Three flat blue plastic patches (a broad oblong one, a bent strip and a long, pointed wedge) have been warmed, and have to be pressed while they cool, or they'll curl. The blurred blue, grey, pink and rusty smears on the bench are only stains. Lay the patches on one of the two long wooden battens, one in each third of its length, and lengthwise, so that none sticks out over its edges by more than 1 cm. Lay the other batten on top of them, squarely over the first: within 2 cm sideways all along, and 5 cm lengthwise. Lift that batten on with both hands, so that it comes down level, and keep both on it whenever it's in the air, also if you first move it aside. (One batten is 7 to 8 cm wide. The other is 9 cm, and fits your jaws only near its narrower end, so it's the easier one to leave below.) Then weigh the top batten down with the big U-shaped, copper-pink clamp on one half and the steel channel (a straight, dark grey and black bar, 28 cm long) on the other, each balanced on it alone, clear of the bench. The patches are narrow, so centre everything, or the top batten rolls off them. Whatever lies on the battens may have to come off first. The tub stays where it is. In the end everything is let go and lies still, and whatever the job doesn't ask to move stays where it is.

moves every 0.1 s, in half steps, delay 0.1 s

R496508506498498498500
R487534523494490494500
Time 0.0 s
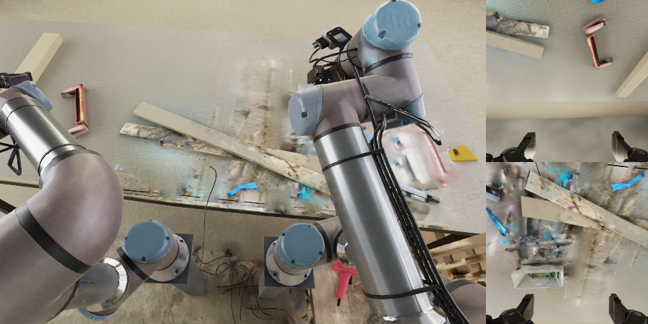C558 R563628391503585552400501504088 L347627397499552585400496501088

R471574548487478489500
R454626573481464483500
R437678590473448478500
R426730597466434474500
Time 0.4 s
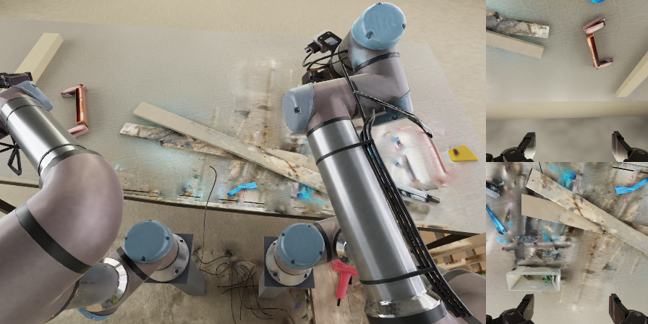C558 R561635396503588548400505496088 L347627397499552585400496501088

R440690574473446480500
R436722564469438478500
R435752546467430478500
R448706531473444484500
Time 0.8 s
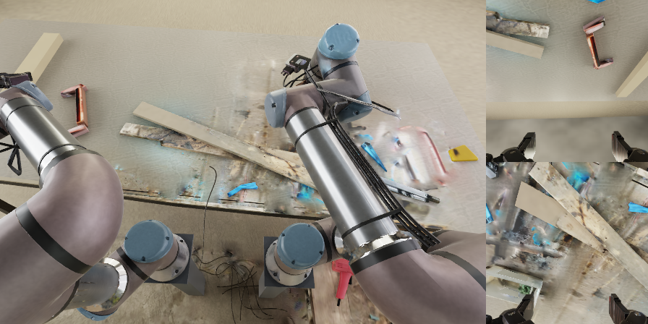C558 R553660406501593537405513470088 L347627397499552585400496501088

R447736515469434482500
R451756493465428484500
R461706488471442488500
R464722468469436488500
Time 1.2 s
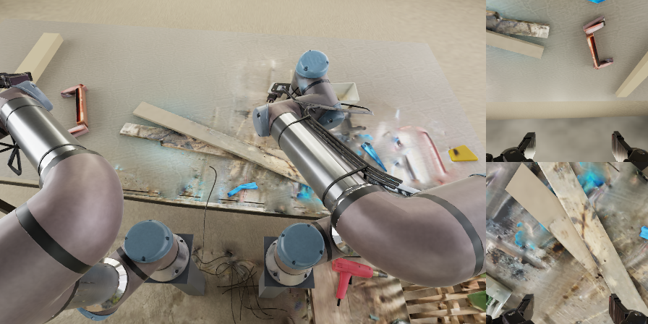C558 R546689409500597524418514444088 L347627397499552585400496501088

R471724450467434490500
R476726433467432492500
R481714423468434494500
R487680423472442496500
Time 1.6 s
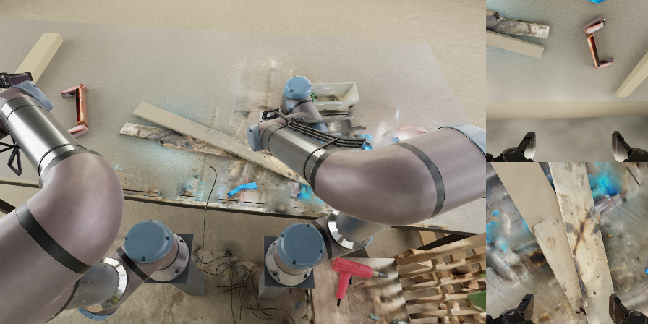C558 R542716404500599511437508423088 L347627397499552585400496501088

R492634436478456497500
R495586454486472499500
R498550472492484498500
R499526486496492498500
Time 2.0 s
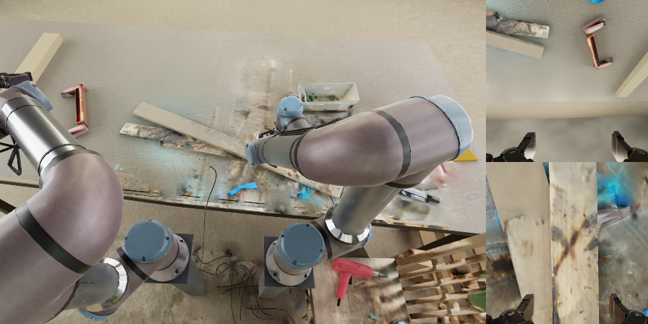C558 R541734397500600501453501411088 L347627397499552585400496501088

R500512492
R500506496
hold
hold
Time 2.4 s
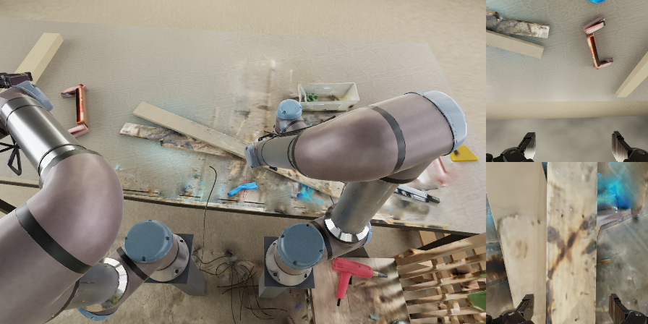C558 R541736395500600500456500410088 L347627397499552585400496501088

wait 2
L500502502
L503512512498498494500
L508524526495498488500
L515542543491494479500
L524560561484492471500
L533580576480490463500
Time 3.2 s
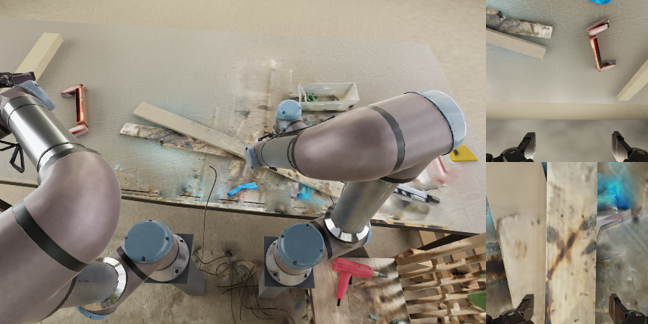C558 R541736395501600500456500410088 L348630400501554584400501500088

L546596591475488457500
L557614605469484452500
L571628614465482448500
L586642621459478446500
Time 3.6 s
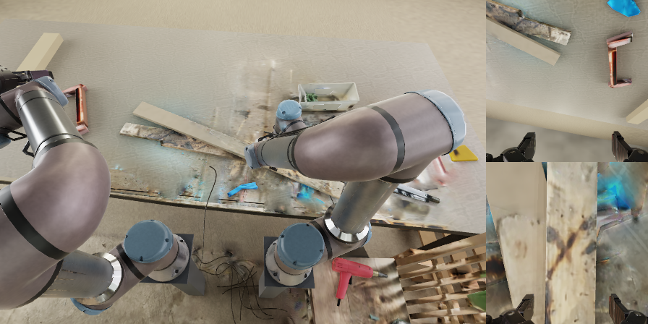C558 R541736395501600500456500410088 L353641410507561579402518494088

L602654624453474447500
L616666623449472449500
L630674620445468451500
L643680613441466456500
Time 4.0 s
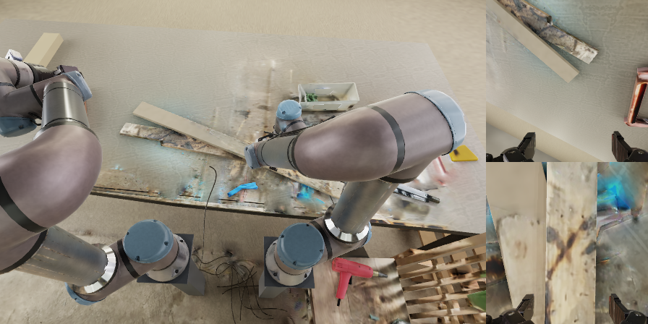C558 R541736395501600500456500410088 L364659425514573567409537480088

L657684607439462460500
L623642577452472473500
L630642568450470477500
L636644560451468483500
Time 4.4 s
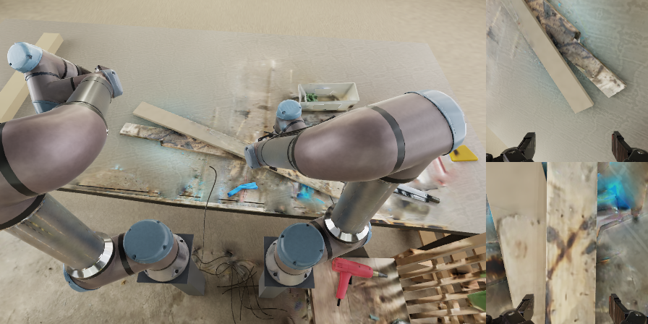C558 R541736395501600500456500410088 L381680438520584551421544458088

L652656555447464485500
L665664548443462489500
L671666538444460495500
L670662526446460501500
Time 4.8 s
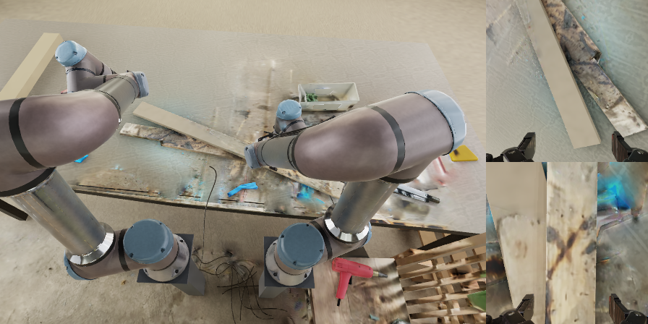C558 R541736395501600500456500410088 L398698445520592534431538438088

L663654514450462507500
L655644504455464513500
L642632497461466516500
L630620492465470518500
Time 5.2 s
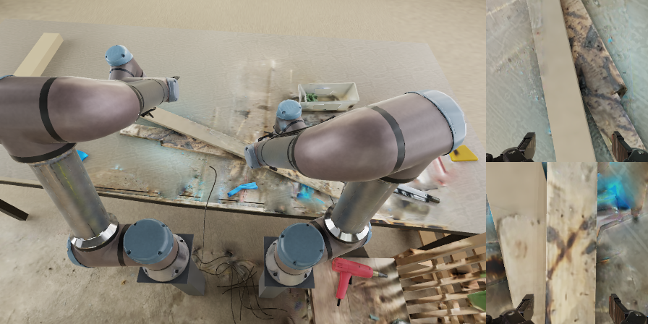C558 R541736395501600500456500410088 L418717447514598517442522421088

L616606489471472518500
L601590486477476517500
L583574485481480515500
L567558488485484513500
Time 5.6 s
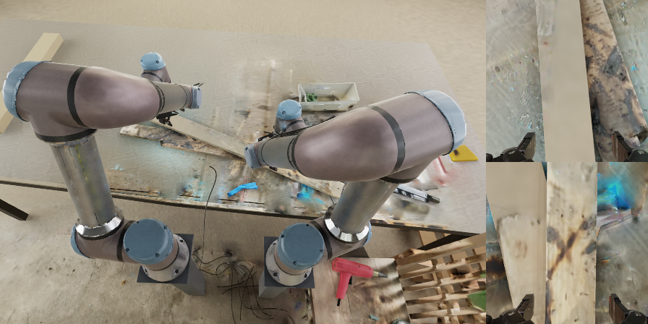C558 R541736395501600500456500410088 L432730446505600505451507413088

L548542491491488511500
L530526494494492506500
L518516497496496504500
L510508497
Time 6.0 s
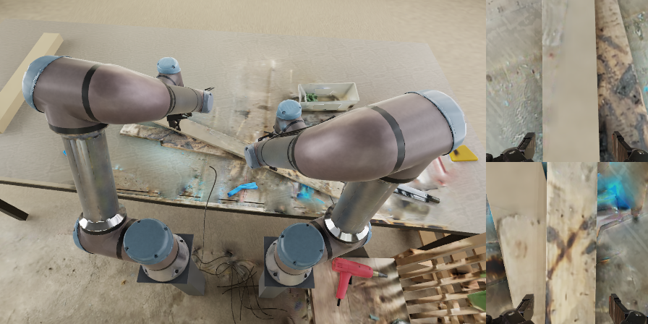C558 R541736395501600500456500410088 L439735445501600500456501410088

L504504498
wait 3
R500506500 L500506500
R498510500 L500512500
R498514500 L500516502
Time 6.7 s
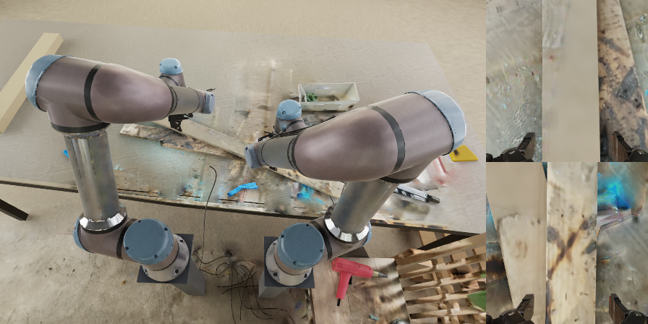C558 R541736395500600500456500410088 L439736444500600499456499410088

R500518498 L500518502
R500518498 L500518500
R500518498 L500518500
R500518498 L500516500
